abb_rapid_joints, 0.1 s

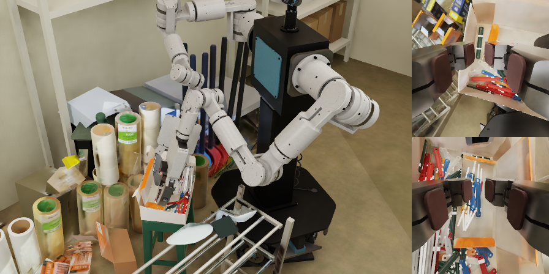R joints -1 90 -18 -88 54 53 34, 531 31 511, 48 36 -80, 85 -40 33, 33. L joints -124 -101 152 -97 -8 114 -52, 563 128 517, 34 2 -94, -24 -97 -11, 28. Camera 862 1478 1755, -28 -78 -56, -94 34 0
T_ROB_R: MoveAbsJ [-0.9,90.1,-17.8,-88.2,54.1,53.1,33.6], vmax, fine, tool0;
T_ROB_R: g_MoveTo 32.6;
T_ROB_L: MoveAbsJ [-123.8,-101.4,152.3,-96.8,-7.6,114.0,-52.4], vmax, fine, tool0;
T_ROB_L: g_MoveTo 28.0;

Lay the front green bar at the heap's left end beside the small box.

T_ROB_R: MoveAbsJ [0.6,89.9,-16.7,-88.1,58.4,54.6,32.4], vmax, fine, tool0;
T_ROB_R: g_MoveTo 69.4;
T_ROB_L: g_MoveTo 51.0;
